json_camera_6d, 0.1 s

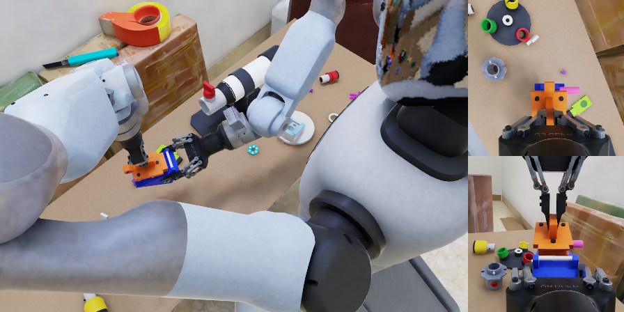R -183 31 922, -90 42 12, -35 -86 38, 60. L -206 17 863, 1 41 91, -35 -85 38, 12. Camera 1415, 0 -51 -86
{"right": {"position": [-0.183, 0.031, 0.922], "rotation": [-0.259, -0.300, -0.918, -0.352, -0.856, 0.379], "gripper": 0.060}, "left": {"position": [-0.206, 0.017, 0.863], "rotation": [-0.935, 0.327, -0.138, -0.355, -0.853, 0.382], "gripper": 0.012}}

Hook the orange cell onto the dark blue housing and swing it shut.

{"right": {"position": [-0.183, 0.031, 0.922], "rotation": [-0.259, -0.299, -0.918, -0.352, -0.856, 0.379], "gripper": 0.019}, "left": {"position": [-0.205, 0.014, 0.864], "rotation": [-0.935, 0.328, -0.137, -0.355, -0.853, 0.382], "gripper": 0.000}}
